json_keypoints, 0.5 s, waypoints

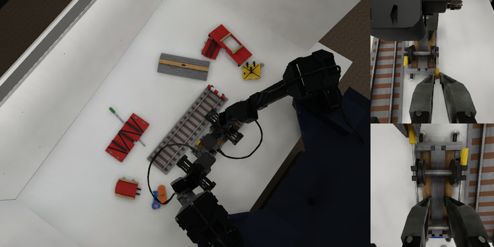R 213 -8 22, 2 17 -98, 99 -12 0, 24. L 190 114 47, -7 -63 -77, -99 11 0, 8. Camera 177 251 1280, 13 -17 -98, -80 -60 0
{"right": {"points": [210.1, -28.5, 140.0, 190.8, -5.2, 21.8, 234.3, -10.3, 21.8]}, "left": {"points": [198.9, 189.4, 140.1, 176.7, 115.6, 47.1, 204.2, 112.4, 47.2]}}

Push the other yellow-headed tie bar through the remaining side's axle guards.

{"right": {"points": [210.0, -28.3, 140.0, 202.5, -6.5, 21.8, 222.3, -8.8, 21.8]}, "left": {"points": [198.2, 180.4, 141.3, 180.1, 106.8, 47.7, 200.0, 104.4, 47.9]}}
